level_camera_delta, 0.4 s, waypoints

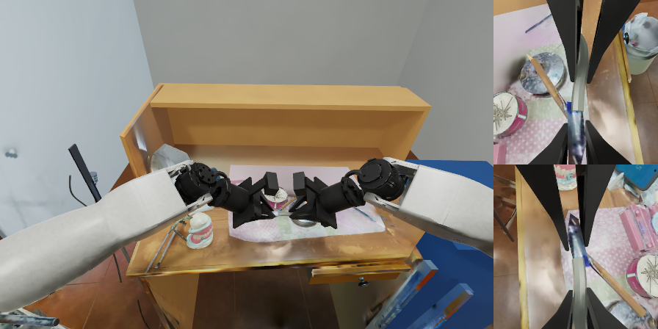R 117 455 396, -67 71 23, 10 -21 97, 11. L 57 457 398, 75 63 17, 5 21 -98, 14. Base. Camera 576, 0 61 79, 100 0 0

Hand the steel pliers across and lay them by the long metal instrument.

R499500500500500500521 L500500500500500500486 B500500500
